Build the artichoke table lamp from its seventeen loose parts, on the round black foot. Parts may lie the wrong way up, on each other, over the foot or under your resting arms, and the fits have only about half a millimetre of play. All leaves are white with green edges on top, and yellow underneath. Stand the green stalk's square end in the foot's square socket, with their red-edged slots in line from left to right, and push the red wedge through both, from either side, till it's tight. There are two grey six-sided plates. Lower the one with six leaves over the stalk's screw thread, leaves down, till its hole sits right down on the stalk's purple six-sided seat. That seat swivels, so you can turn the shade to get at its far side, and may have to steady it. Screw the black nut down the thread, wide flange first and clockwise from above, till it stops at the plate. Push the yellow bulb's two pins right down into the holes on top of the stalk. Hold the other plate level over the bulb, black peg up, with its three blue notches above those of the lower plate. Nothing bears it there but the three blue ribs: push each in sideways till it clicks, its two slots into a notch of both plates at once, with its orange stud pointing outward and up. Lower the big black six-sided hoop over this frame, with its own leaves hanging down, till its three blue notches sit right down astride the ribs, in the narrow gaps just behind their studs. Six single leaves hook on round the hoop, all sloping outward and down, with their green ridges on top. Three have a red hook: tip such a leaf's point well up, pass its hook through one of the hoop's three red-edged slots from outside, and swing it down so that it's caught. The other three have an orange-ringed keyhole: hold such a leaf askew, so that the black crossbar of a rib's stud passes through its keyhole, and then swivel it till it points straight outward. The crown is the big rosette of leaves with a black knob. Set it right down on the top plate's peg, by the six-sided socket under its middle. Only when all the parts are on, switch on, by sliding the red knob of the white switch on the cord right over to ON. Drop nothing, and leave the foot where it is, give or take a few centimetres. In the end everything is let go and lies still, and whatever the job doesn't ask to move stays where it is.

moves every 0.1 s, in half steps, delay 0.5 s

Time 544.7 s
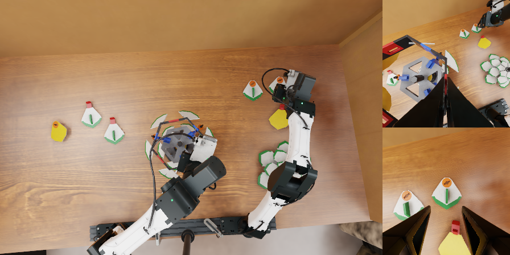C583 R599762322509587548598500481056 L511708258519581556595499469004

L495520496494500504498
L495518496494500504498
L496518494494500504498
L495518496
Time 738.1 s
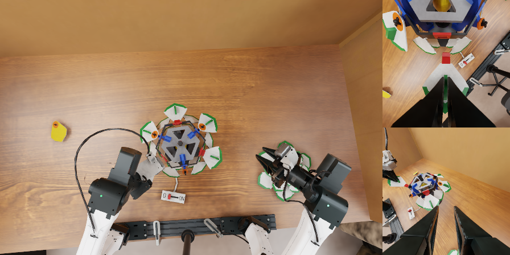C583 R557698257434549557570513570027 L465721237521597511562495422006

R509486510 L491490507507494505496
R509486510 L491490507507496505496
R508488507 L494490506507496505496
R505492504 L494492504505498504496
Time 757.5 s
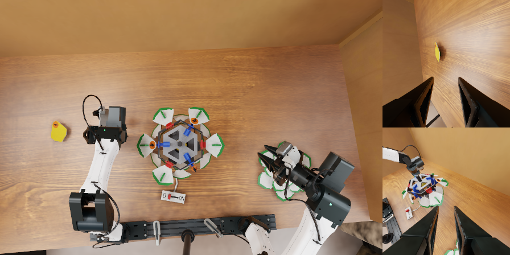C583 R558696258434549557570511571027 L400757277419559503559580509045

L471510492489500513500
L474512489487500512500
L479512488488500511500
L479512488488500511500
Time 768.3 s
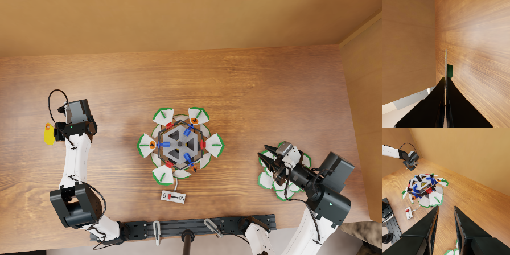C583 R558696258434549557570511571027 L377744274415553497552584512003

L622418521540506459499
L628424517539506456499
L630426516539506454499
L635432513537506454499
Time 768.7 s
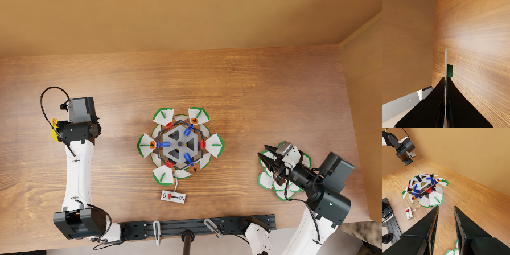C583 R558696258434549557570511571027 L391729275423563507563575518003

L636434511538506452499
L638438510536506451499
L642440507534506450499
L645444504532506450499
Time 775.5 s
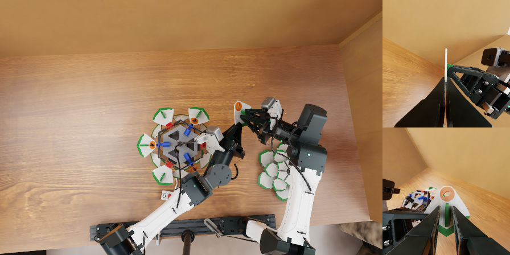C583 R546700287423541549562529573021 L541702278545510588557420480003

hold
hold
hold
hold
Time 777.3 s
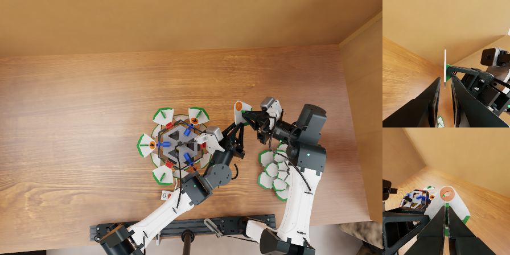C583 R546701287425544550564528571005 L541702278545511589557420481019

R497494497 L478494465
R497494497 L471478456
R499494497 L468466457504498495500
R498494499 L469466466504496495500
L471468473504496495500
L472470476504496495500
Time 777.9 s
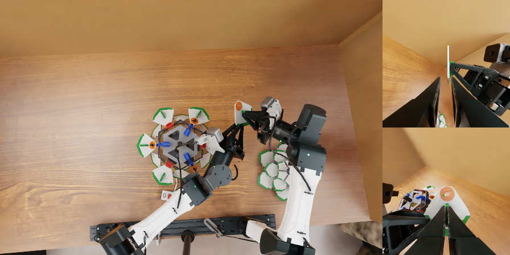C583 R546701287425544550564529571005 L541706276546513588558421481019

L474470478504496495500
L475472481504496495500
L477472481504496495500
L477472481504496495500
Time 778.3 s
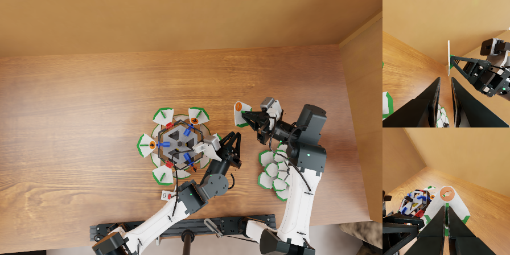C583 R546700287425543550564529571005 L538705270547513587558421481019

L480472485504496495500
L481472489502496494500
L483474494502496494500
L484476497502496494500
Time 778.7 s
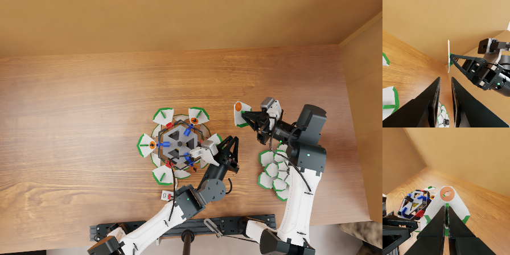C583 R546700287424543549563529572005 L537704267547513587559421480019

L484478497502496494500
L484478497502496494500
L484478497502496494500
L484478497502496494500
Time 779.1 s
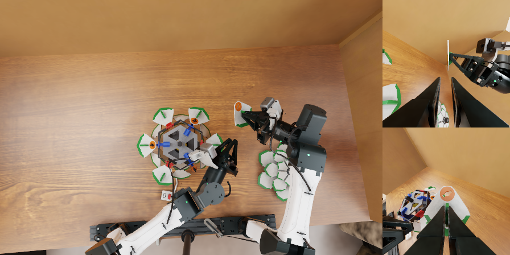C583 R546700287424543549563529572005 L536703266547513587558421480019

L485478495502496494500
L489478496502496494500
L492486497
L496494499
L496494501
L498494499
L498494499
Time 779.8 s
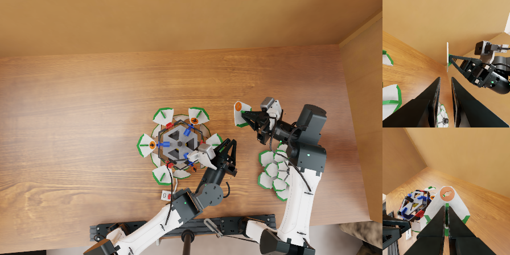C583 R546700287424543550563529572005 L535701265546511588558421480019

L498494499
L498494499
L498494499
L498494499
L498494499
L498494499
L498496499
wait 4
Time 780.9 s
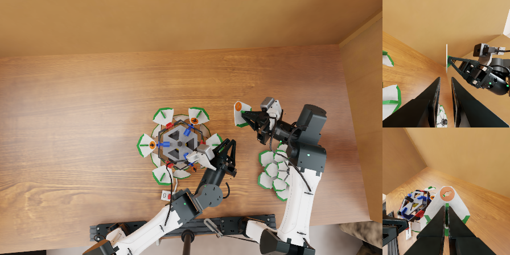C583 R546700287424543550563529572005 L534701265545511589557420481019

L481496489492502493500
L459492477481504487500
L428492458469508474500
L413492444461512461500
R489506477506494494496 L403508443453512454500
R478512452515486486496 L406522442448514450500
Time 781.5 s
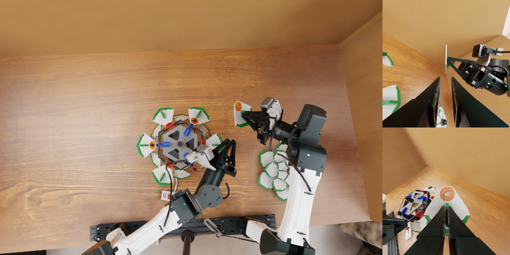C583 R546700287424543550563529572005 L533701265545512588557420482019

R462522415526476475496 L411538439445516451500
R447530391533468467496 L414546436442518452500
R438536379537460460496 L419550436442518452500
R439544377540458457496 L424552433442520452500
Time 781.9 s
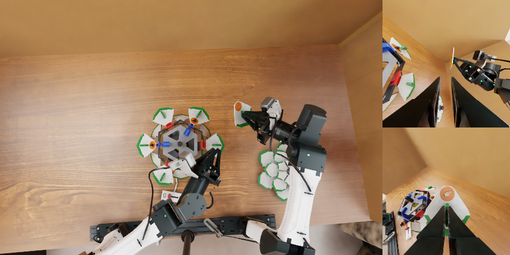C583 R546700287424543550563528572005 L517699256549521585546411496019

R441550378541458455496 L430558433446522454500
R443554377540460452496 L438558434447524456500
R445552377540460452496 L457554441456524463500
R449554379537462454496 L474548447462526470500
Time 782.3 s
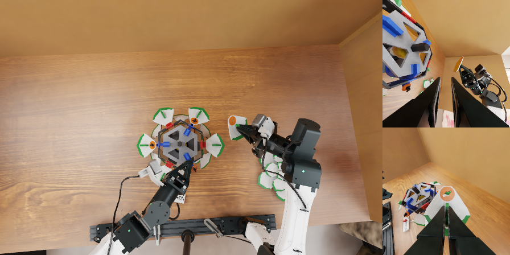C583 R540700274424544547557513581005 L500703247555530578527405517019

R453562391535464455496 L489542454470524477500
R457570405530468455496 L494534462475522481500
R472576454516482467496 L500528470480520485500
R487576502506496477496 L500524477485516488500
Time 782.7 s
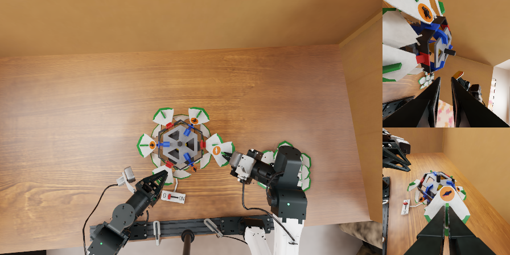C583 R528703250424550541534478591005 L481712238564535568504409542019

R498572525497504484496 L500520481489514490500
R498568523492504487496 L499518485488512492500
R497558516491504490496 L498518487488510492500
R497552509490502492496 L498518487490510492500
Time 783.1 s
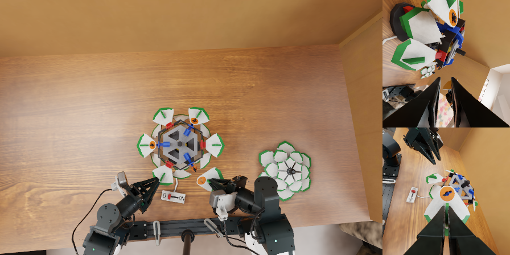C583 R519707233424555536510456589005 L476716234571535561498414551019

R497550508488502492496 L501514490493508495500
R498544506489502494496 L505510491494508498500
R496544505489502494496 L504508495496508499500
R497546503487502494496 L504506495496506499500
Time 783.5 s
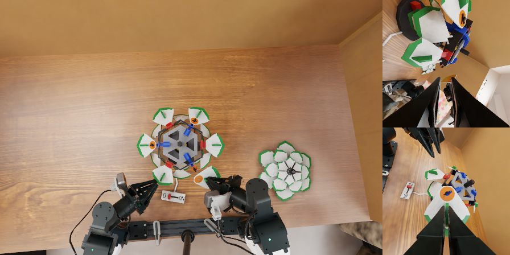C583 R517712236427556539507450586005 L475719232574534558496416555019

R497542501487502494496 L503506497496506499500
R500540500489502494496 L503506497496506499500
R501536498489502494496 L504506499496506499500
R501536498489502494496 L504506499
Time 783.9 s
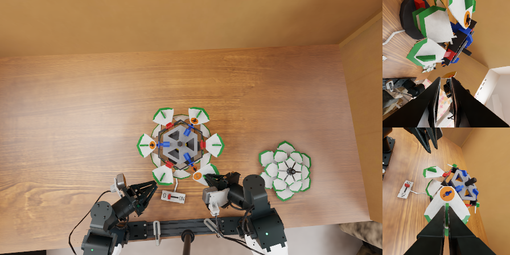C583 R517714238428557539507450586005 L474720230575534556495418557019

R501534498489502494496 L503506499
R501536498489502494496 L503506499
R501536498489500494496 L503506499
R501536498489500494496 L502506501
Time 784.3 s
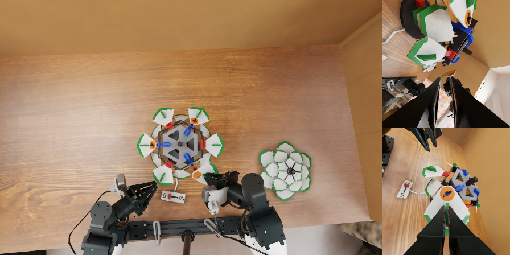C583 R516715238428558539507451587005 L474720230576534555495418557019

R501534498489500494496 L502506501
R501534496489500494496 L504508501
R501534496491500495496 L504506501
R501532496491500495496 L502506501
R501534496491500495496 L502506501
R501532496491500495496 L502506501
R501534496491500495496 L502506501
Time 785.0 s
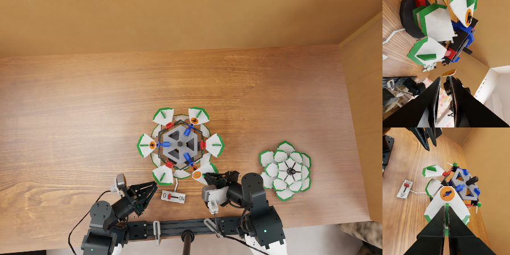C583 R516716239428558538507451587005 L474720230577534555495418557019

R501532496491500495496 L502506501
R501532496491500495496 L502506501
R501532496491500495496 L502504501
R501532496491500495496 L502504501
R501532496491500495496 L502506501
R501528498491500495496 L502506501
R501520498495500496496 L502506501
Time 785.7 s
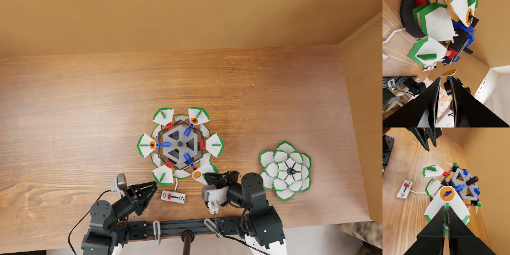C583 R516716239428558538507451587005 L475720230577534554496418557019

R501512498 L502506501
R499508497 L502504501
R499506497 L502504501
R501506498
R501506498
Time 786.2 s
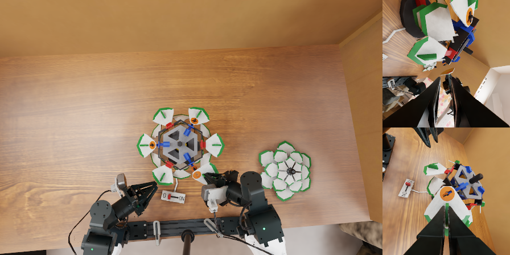C583 R516719239429560537507454588005 L475720230577534554496418557019

R501506498
R501506498
R501506498
R501506498
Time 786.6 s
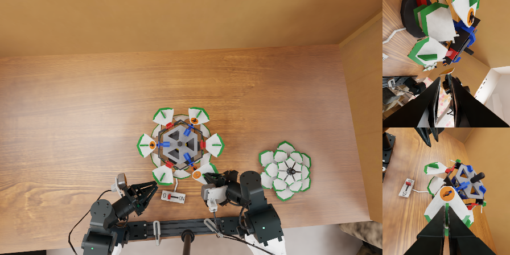C583 R516719238429560536507454589005 L475720230577534553496419558019

hold
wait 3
R497504501
R496508505498502499496
R497510508
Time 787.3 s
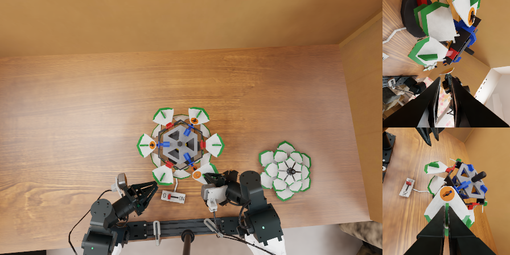C583 R516720238429561536506455589005 L475721230577535553496419558019

R498512512
R498514512
R496516511
R497514509
R497514509
R497510508
